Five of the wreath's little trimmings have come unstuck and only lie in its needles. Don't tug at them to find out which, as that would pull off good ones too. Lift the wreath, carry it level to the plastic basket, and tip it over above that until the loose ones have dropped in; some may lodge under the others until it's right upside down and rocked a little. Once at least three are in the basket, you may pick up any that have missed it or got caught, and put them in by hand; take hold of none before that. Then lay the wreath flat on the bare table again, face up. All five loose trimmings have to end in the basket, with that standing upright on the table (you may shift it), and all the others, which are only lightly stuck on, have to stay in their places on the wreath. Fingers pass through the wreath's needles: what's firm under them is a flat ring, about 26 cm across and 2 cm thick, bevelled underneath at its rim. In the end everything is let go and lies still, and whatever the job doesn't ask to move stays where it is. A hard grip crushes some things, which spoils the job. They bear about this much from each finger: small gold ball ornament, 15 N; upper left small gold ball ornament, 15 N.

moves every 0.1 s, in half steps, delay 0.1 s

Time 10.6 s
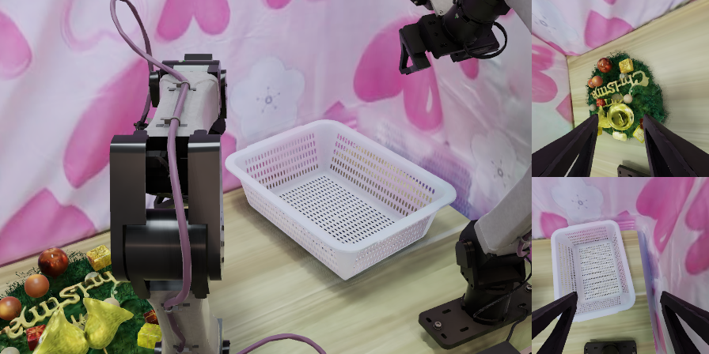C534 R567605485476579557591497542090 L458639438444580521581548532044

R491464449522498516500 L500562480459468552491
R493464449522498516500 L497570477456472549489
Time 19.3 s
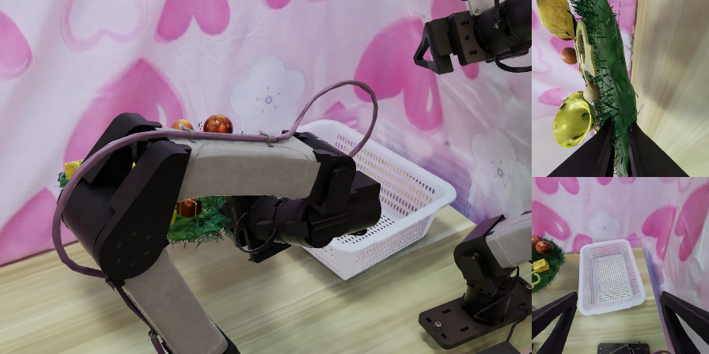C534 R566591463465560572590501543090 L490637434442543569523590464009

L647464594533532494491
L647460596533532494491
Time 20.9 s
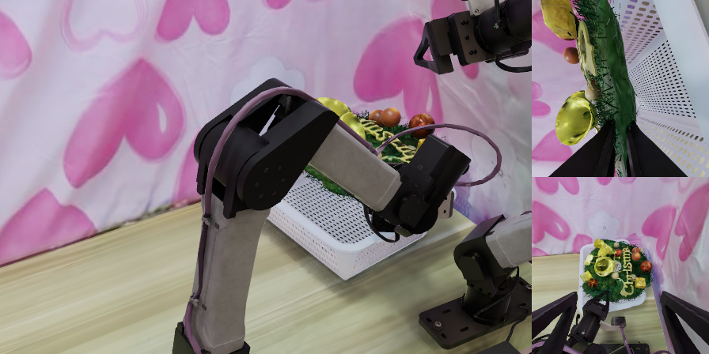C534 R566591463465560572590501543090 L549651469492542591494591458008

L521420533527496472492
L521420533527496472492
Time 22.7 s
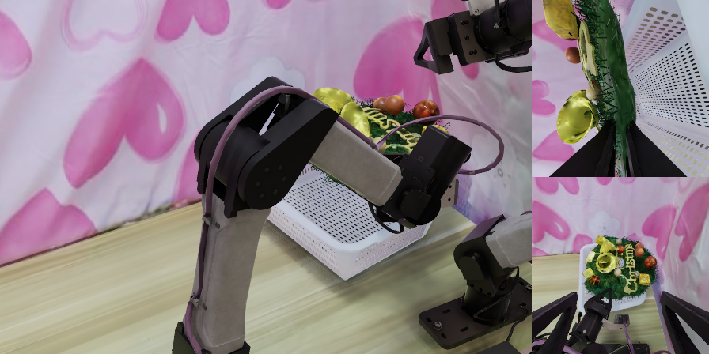C534 R566591463465560572590501543090 L551647472494538592498592461008

L507452514516496483493
L508454512516496483493
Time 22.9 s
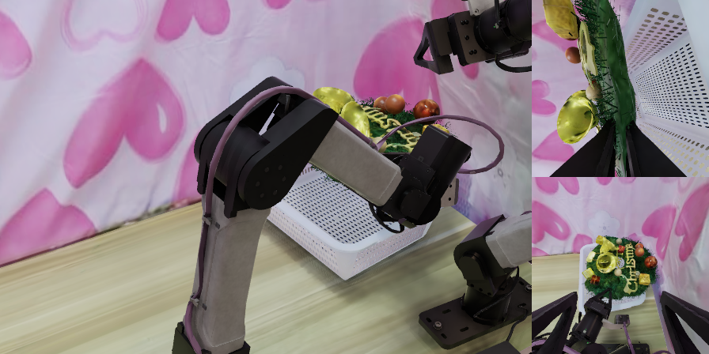C534 R566591463465560572590501543090 L551647472494538592499592462008

L508454512516496483493
L508454512516496483493
L491456505515490485493
L477460497515484485493
L445466475514472488493
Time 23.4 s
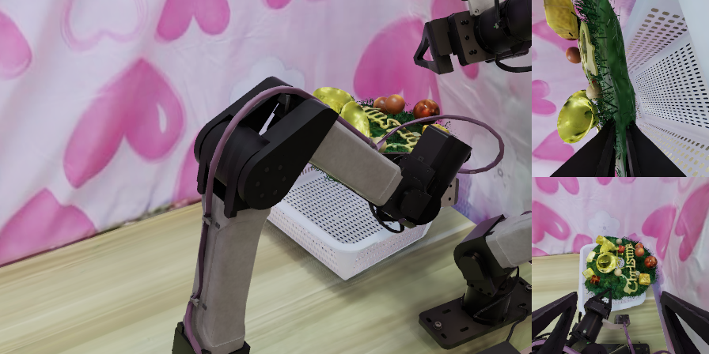C534 R566591463465560572590501543090 L550647472494538592499592462007

L417472455512464492493
L380474429510454496493
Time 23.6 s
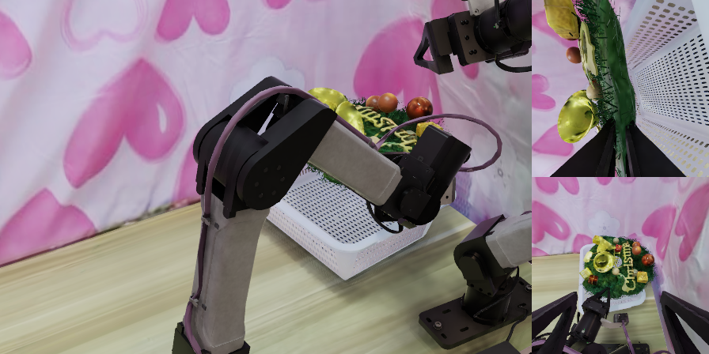C534 R566591463465560572590501543090 L547646471489537592502593463007

L357478410511448500493
L348482402512446503493
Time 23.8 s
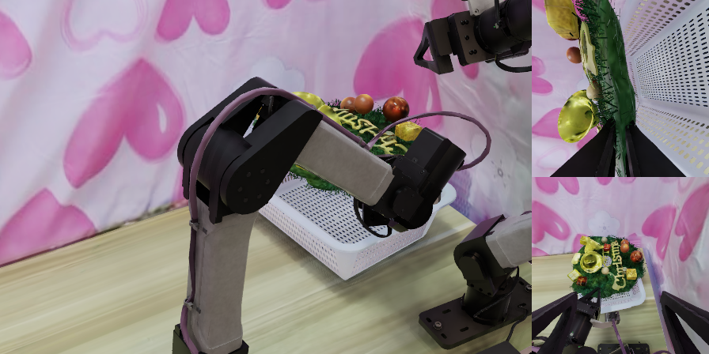C534 R566591463465560572590501543090 L539645466481537591506593463007

L342486400511446505493
L341492403512448507493
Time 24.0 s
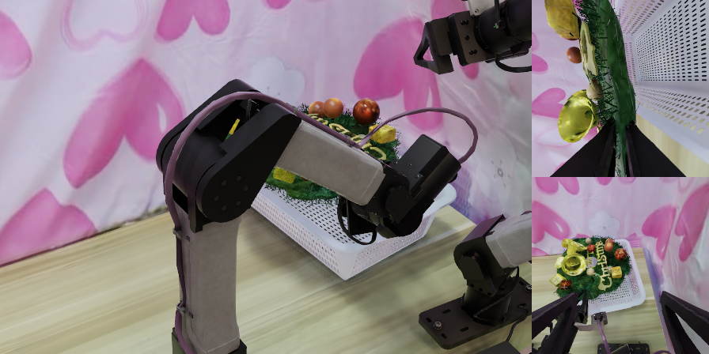C534 R566591463465560572590501543090 L530644459471538588511593464007

L340496405512450507494
L342502411512452507494
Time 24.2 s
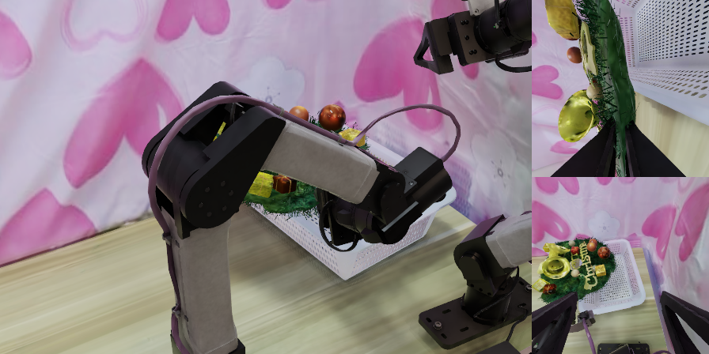C534 R566591463465560572590501543090 L520644453460539583516592465007

L347504415514454508494
L352516423515456506494
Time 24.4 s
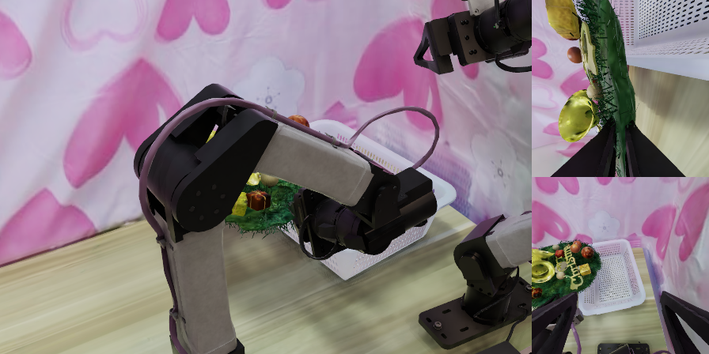C534 R566591463465560572590501543090 L510646446451540578522592467007

L356526429516458504494
L374554439514460502494
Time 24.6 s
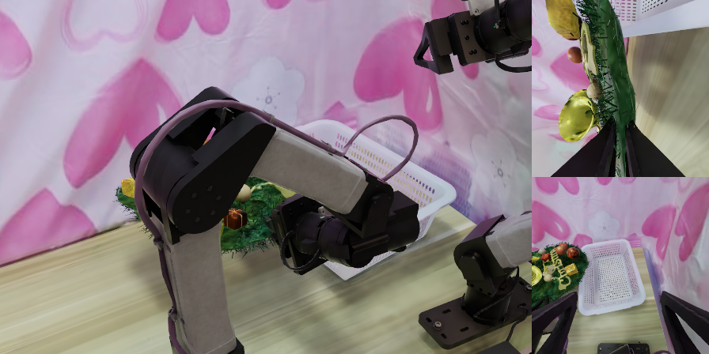C534 R566591463465560572590501543090 L501649441443539572527592471007

L394580447512462498494
L432608461506470500494
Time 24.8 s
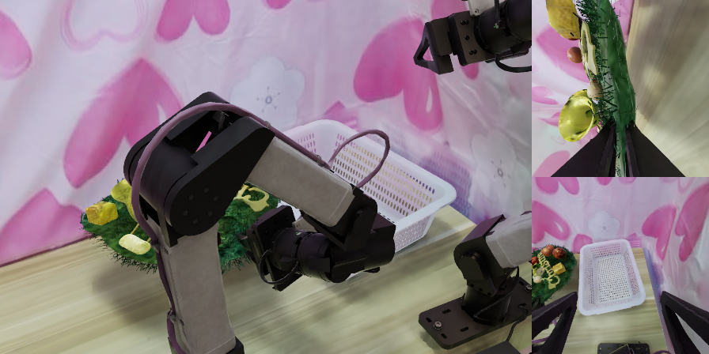C534 R566591463465560572590501543090 L492654437436538567532592478007

L460630470499478502494
L479622478496486505494
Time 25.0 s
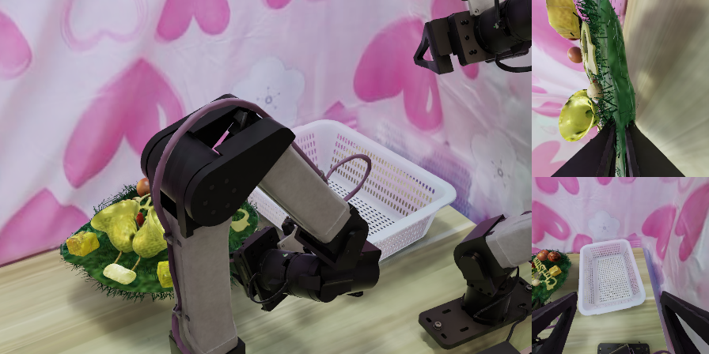C534 R566591463465560572590501543090 L487663434431538561533592480007

L482606482496492505494
L479576483495496507494
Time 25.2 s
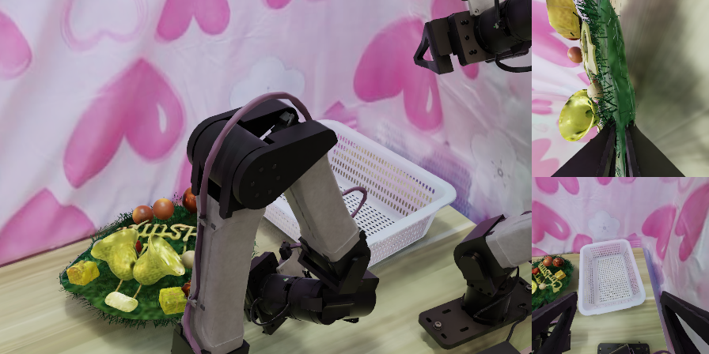C534 R566591463465560572590501543090 L487674433428539558534592479007

L475556483494500510494
L470534479491500511494
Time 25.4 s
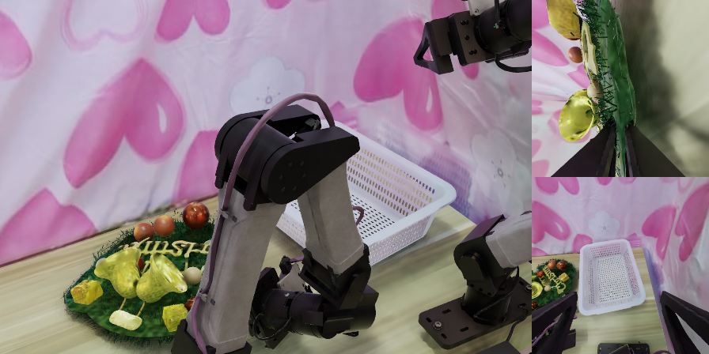C534 R566591463465560572590501543090 L487680433428540557535591480007

L470528474488498508494
L475524472488494504494
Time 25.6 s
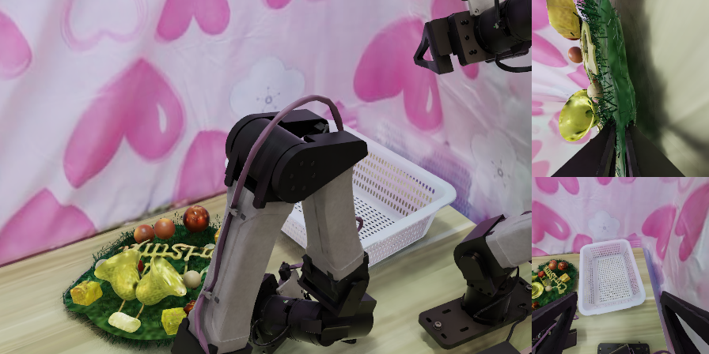C534 R566591463465560572590501543090 L487682433428539558533592479007

L477526471487492501494
L477524471487492501494
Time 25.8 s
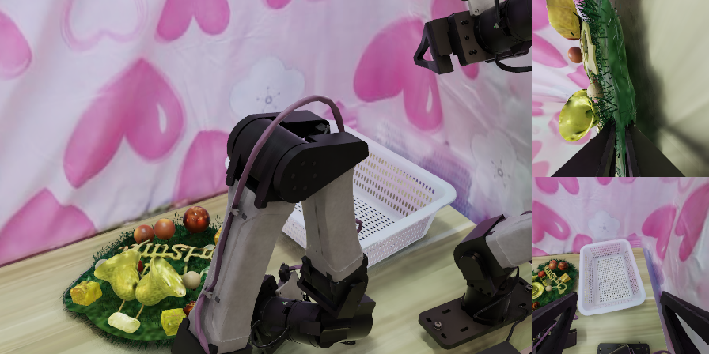C534 R566591463465560572590501543090 L486682433428538558533592479007

L477522471487492499494
L477520471487492499494
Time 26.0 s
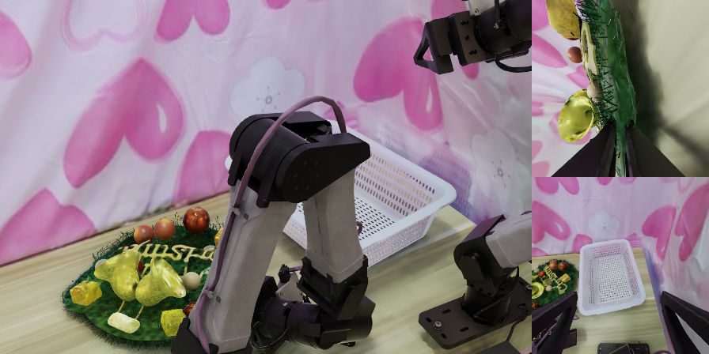C534 R566591463465560572590501543090 L486683433428538558532592479007

L477520471487492499494
L477520471487492499494
L477520471487492499494
L477520471487492499494
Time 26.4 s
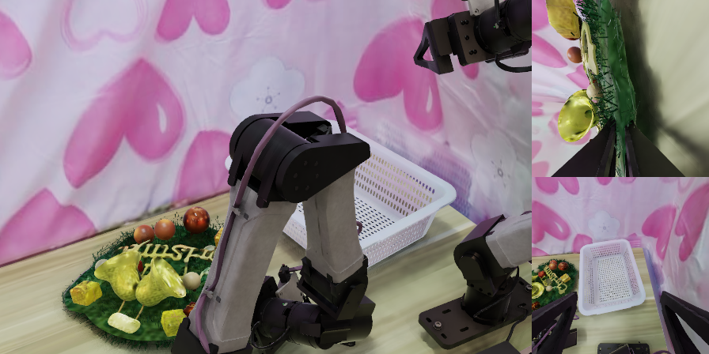C534 R566591463465560572590501543090 L486683433428538558533592479006

L477518471487492501494
L482516475487494499494
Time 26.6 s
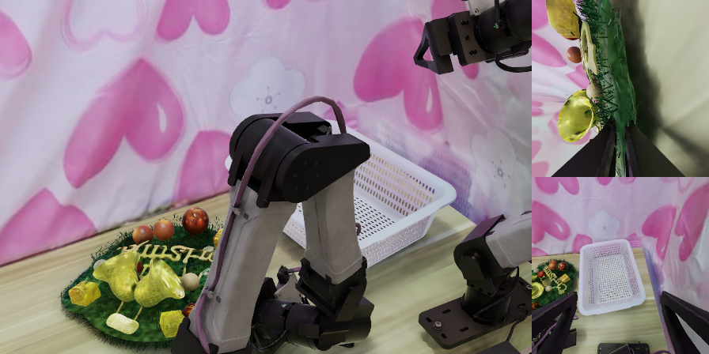C534 R566591463465560572590501543090 L486683432428538558532592479006

L487512479490494498494
L490512483490494498494
